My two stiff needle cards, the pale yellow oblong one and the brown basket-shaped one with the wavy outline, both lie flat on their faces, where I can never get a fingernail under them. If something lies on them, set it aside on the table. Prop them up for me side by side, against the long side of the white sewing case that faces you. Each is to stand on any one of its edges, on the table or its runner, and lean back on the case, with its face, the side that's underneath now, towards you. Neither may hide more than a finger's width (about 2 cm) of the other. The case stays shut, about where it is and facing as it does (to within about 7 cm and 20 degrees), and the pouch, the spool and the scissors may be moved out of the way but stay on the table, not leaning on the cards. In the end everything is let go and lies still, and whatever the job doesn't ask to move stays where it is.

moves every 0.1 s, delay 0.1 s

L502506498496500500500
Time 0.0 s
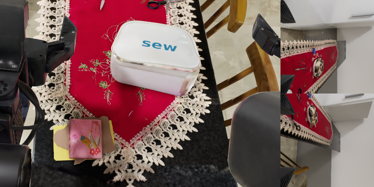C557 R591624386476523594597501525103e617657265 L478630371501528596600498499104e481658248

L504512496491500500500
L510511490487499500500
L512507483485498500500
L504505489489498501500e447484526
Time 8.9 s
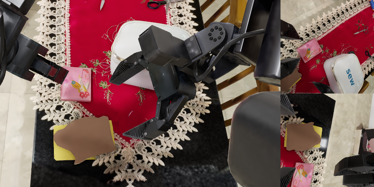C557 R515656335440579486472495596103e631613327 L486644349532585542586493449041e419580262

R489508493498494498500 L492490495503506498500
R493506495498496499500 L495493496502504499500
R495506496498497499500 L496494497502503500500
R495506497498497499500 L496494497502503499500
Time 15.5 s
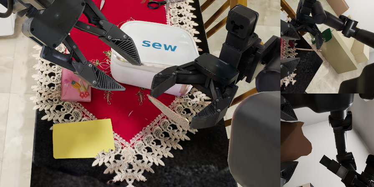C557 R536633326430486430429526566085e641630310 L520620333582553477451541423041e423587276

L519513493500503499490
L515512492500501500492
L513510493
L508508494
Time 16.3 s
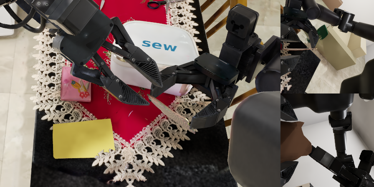C557 R536633326430485430429525566085e641630310 L529626330581552474448544426031e425590282

L506506496
L506506495
L504505496
L501504497
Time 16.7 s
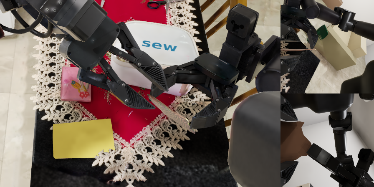C557 R536633326430486430429525566085e641629311 L532627329581552473448544426031e426590282

L500503498
L500502498
L500502498
L500502498
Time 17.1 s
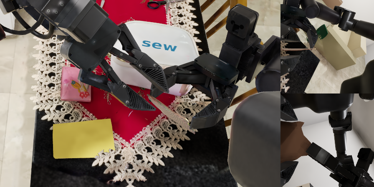C557 R536633326430486430429526566085e641629311 L532627329581552473448543426031e426590282

hold
hold
hold
hold
L497499501500500500482
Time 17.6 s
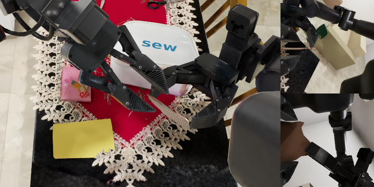C557 R536633326430485430429525566085e641629311 L532628329581552473448543426031e426590282

L495498502500500500482
L496498502500500500474
L498498501500500500483
L499498501500500500492
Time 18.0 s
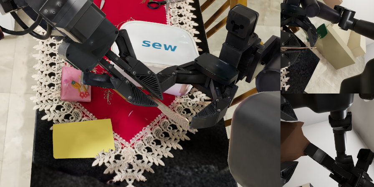C557 R536633326430485430429526566085e641629311 L531628329581552472448543426005e426590282

hold
R500500500500500500520
R501500500500500500520
R505501504500500500516
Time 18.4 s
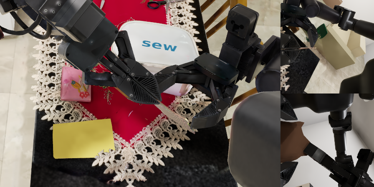C557 R536633326430485430429525566086e641629311 L531628329581552472448543426001e426590282

R509502508500500500508
R518502515
R525502520
R529501521501509498500 L503502505498497503500
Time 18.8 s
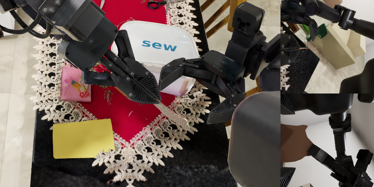C557 R540634329430485430429526565104e641628311 L531627329581552472447543426002e426590282

R530499519501516496500 L507503510495495506500
R524500510501511497500e529485485 L507501506497498504500
R523499506501511497500 L510503509495497506500
R528498506501515496500 L513507517491493511500
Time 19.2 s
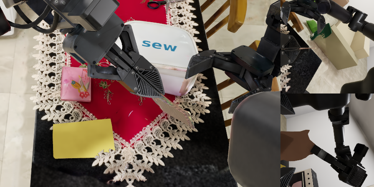C557 R552633337419489443442527577104e653622306 L532628333579555474450535421002e427589285

R525499505501511496500 L512504512494495508500
R524497501501511497500 L512504512495495508500
R529493502501515497500 L513508517492492511500
R525498501500511496500 L512504511494496508500
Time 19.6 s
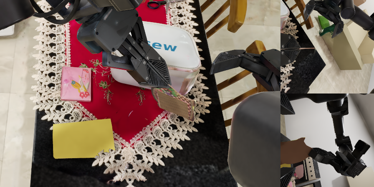C557 R560632340410493456456527586104e663616298 L536631338575562476454521414002e430586290

R518499498500509497500 L513505513494496508500
R519496499501510498500 L514509519491492512500
R515498498500506497500 L517509521490491514500
R504500497 L518509522490491514500e534492531
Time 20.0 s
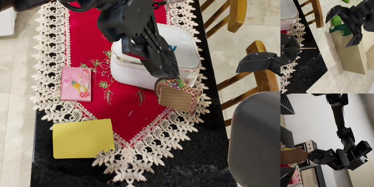C557 R570630341404498473474528592104e673604289 L541634347567570475463501407002e438582301

R499500498 L517511522490491513500e537494530
L517510519491493511500
L511507512494496508500
L509507509495496507500
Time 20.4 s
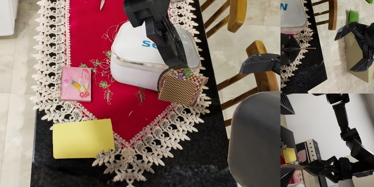C557 R571630341404499474475528593104e674603288 L545637355558577473476484404002e450579311

L507509510495495507500
L507509509495496507500
L506507507496497506500
L504505504497498504500
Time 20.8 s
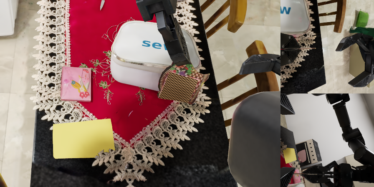C557 R571630341404499474475528592104e674603288 L548640360552580471485475404002e459577316

L503506503497498503500
L502507504497498504500
L502507503497498504500
L502507503497498504500
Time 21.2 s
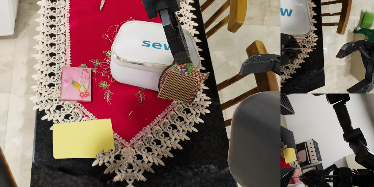C557 R571630341404499474475528592104e674603288 L549642361550581469489470405002e464577319

L502506502498499503500
L502504501
L500502500
hold
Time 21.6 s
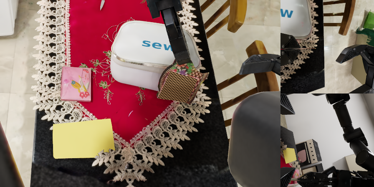C557 R571630341404499474475528592104e674603288 L550644363548582468492468406002e467577320

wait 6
L500503504
L500505508
L500509508
L501511506
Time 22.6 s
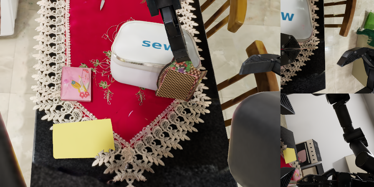C557 R571630341404499474475528592104e674603288 L549645365547582468492468406002e469577320

L501510504
L500508502
L500505500499500500522
L500502499499500500522
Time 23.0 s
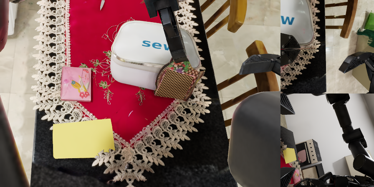C557 R571630341404499474475528592104e674603288 L549648366547582468492468406003e470579321

L501501499500500500518
L500501499500500500507
R490504499502500497500
R480508497504500493500
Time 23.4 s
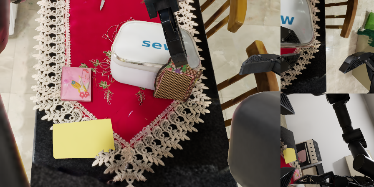C557 R571630341404499474475528592104e674603288 L549648366547582468492468406022e470579321

R471509495506499489500 L495493503
R468511494507499488500 L491485506
R472508495507498490500 L490483509
R472508495506498490500 L491485509
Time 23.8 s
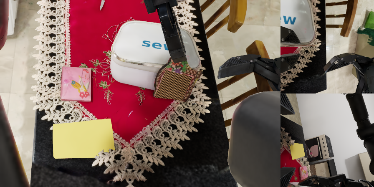C557 R559636339405517474479524595104e673604290 L548645367547582467491467406022e470578321

R469511496507499488500 L491485508
R471508494506499490500 L491487508
R471508494506499490500 L489481510
R469511495507499488500 L485476511
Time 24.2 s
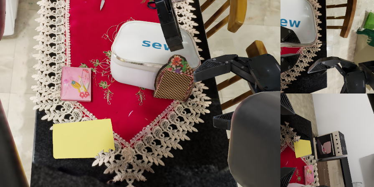C557 R548641337409535476482520596104e669606296 L544639369547582467491467406022e470575321

R471508494507498490500 L486476512e498494499
R471508495507498490500e479515523 L489481510e498496499
R469512495507498488500e473517528 L493484507
R470507494506498491500 L493487507
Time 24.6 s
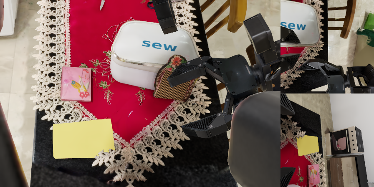C557 R537648335417552479484514598104e662611304 L539631373547582467492467406022e470572320

R471509495506498490500 L496491505
R469514496507499488500 L499497502
R470510495507498490500
R474510495506498491500
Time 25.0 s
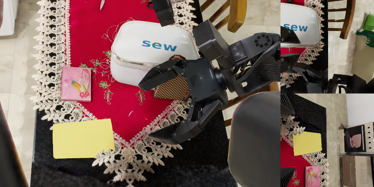C557 R526653334426565483485508598104e650615315 L538629374547582467492467406022e470571320

R478512497505499491500
R480510496504499492500
R484508498504499494500
R488506499503499496500
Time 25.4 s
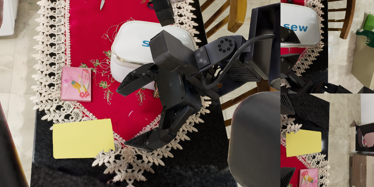C557 R517657332435575487484503599104e635617323 L538629374547582467492467406022e470571320

R492507500502500496500
R494507500502500496500
R494506499502499497500
R495506500502500497500 Le501494499
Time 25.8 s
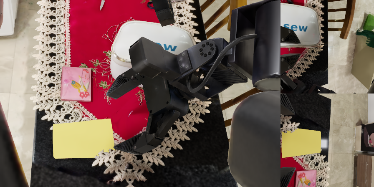C557 R513660331440579489483501599104e628617326 L538629374547582467492467406022e470571320

R496506501502500497500e493491507 Le501494499
R495505500501500498500e494489508 L499499501
R497504503502500498500
R498502501
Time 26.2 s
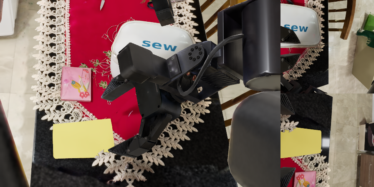C557 R512663330443581491483499599104e625615328 L538629374547582468492468406022e470570320

hold
R500501502
R500501502
hold
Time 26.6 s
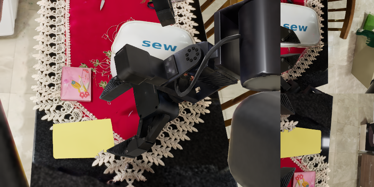C557 R511663330443582491483499598104e623614329 L538629374547582467492467406022e470570320

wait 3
R492509499500500500495
R485518498499500500495
R481525494
R481527494
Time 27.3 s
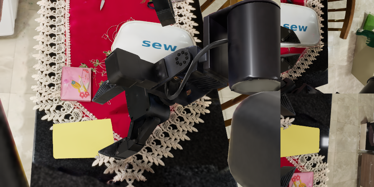C557 R507667331443582492483498599100e621616329 L538629374547582467492467406022e470570320

R485522494
R489517495
R496510497499500499486e496498502
R501506497499500499486e500495503
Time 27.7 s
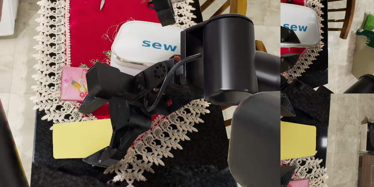C557 R502675329443582491483499599098e616619328 L538629374547582467492467406022e470570320

R503503500500500499480
R505506498499500498486
R506507496498500498486
R506508495498500498489
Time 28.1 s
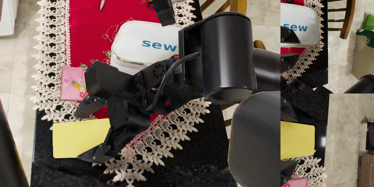C557 R501674330443582492483498599081e616617329 L538629374547582467492467406022e470570320

R506509494498500498492
R505510493497499497494
R504504493498499498494
R503497494499500499494
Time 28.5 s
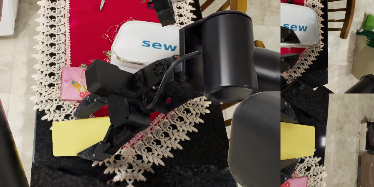C557 R501674330443582492483498599078e616617329 L538629374547582467492467406022e470570320

R502486495499500499490
R498474499
R496479502e498488506
R498491502e501492504
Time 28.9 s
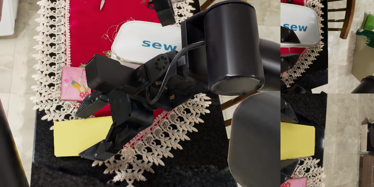C557 R502668329444582490483500599077e615616330 L538629374547582467492467406023e470570320

hold
hold
hold
hold
R502492500497499504490 L497499496502502497518
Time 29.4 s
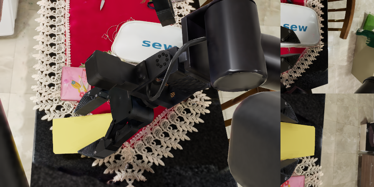C557 R501667329444582491483500599077e615614331 L538629374547582467492467406023e470570320

R503484500494497507490 L495498491504504494518
R512478503491497509490 L489496485507505490513
R517474503488496511490 L487495481508507488505
R523476505487497512490 L485494479508507487500
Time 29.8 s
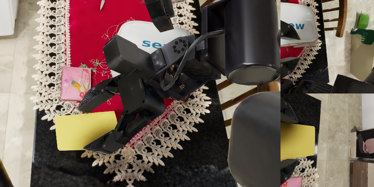C557 R503662328438576481479507597077e622612330 L537628371551580470484475405039e462571317

R525479505487497512490 L486495479509507487500
R527482505487497512490 L485496478509507487500
R528483505487497512490 L486497478508507487500
R529485505487497511490 L486497479508507488500
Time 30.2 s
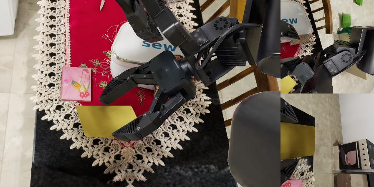C557 R514650329426556461468523592077e638612324 L532625361564573475468495405040e444576306

R528485505487497511490 L487498479509507488500
R528486505487497512490 L488497478509507487500
R529487504487497512490 L488498477508507487500
R530488504486497512490 L489499477508507488500
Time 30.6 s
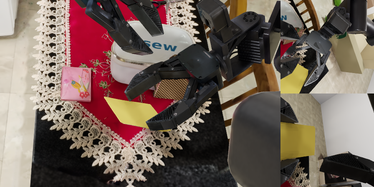C557 R525643330422534448458533584077e646614318 L529623352573564476458515410040e434583296

R529487505486497512490e506513486 L489500478508507488500
R529488505487497512490e504514487 L492501477508507488500e487521479
R529487504487497512490 L494503476508507488500e490521481
R524491504489498509490 L502506477508508487500
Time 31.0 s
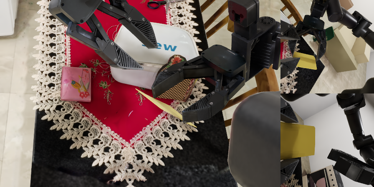C557 R538637331422508438446540574077e649618313 L526621343581553475452535419040e429589288

R518494504491498507490 L508509481508507488500
R509496501495499504490 L514512486504504493490
R502500501 L516512491500501498490
L517509492500501500493
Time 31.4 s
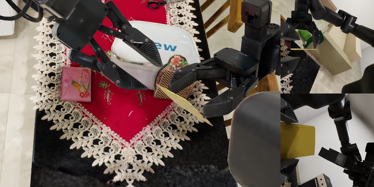C557 R544635332423496436441544568077e650620311 L530624337585545474452548427036e428595286

L513508493
L508506495
L507505496
L507505497
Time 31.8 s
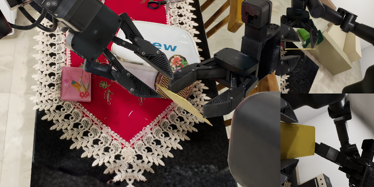C557 R544635332423496436441543568077e650620311 L534626335585545473452549427031e429596287

L507505496
L506505496
L507505496
L507505496
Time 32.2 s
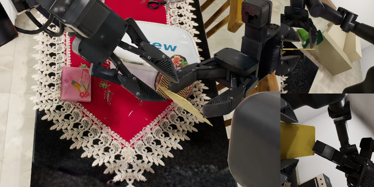C557 R544635333423496437441543568077e650620311 L537628334585545474452549427031e429596287

L504503497
L501502498
hold
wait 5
L500500500499500500481
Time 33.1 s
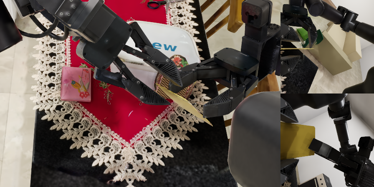C557 R544635333423496437441543568077e650620311 L539629334585545473451548427031e430597288

L500500500500500500481
L500500500500500500474
L500499501500500500483
L500499500500500500492
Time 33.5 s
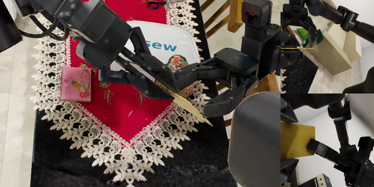C557 R544635333423496437441543568077e650620311 L538629334585545473451548427005e430597288

hold
R500500499500500500522
R500499499500500500522
R504500504500500500518
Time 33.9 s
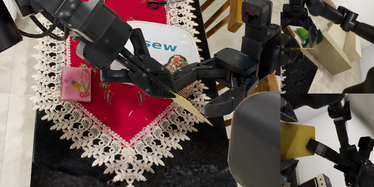C557 R544635332423496437441543568085e650620311 L539629334585545473451548427001e430597288

R509500508500500500508
R519501515501502499500
R526500520502504499500
R524500519501504499500
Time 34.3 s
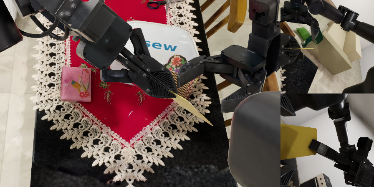C557 R549635336422496437442543569099e651618311 L539629334585545473451548427001e430597288

R525499516501506499500 L498501504498498502500
R529498516502508498500 L497502507497497504500
R531499516502509497500 L496502507497497504500
R529497512502508498500 L494503512494495508500
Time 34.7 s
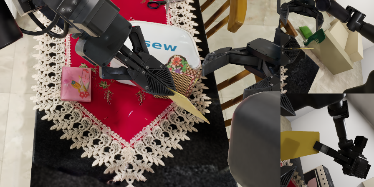C557 R560634343417499445450543575099e657615308 L538630335584547474452544424002e430596288

R529496508502508498500 L491505517491492512500
R517498504501505498500 L492503520491492513500
R505500501 L492503519491492513500
L492504520491492512500
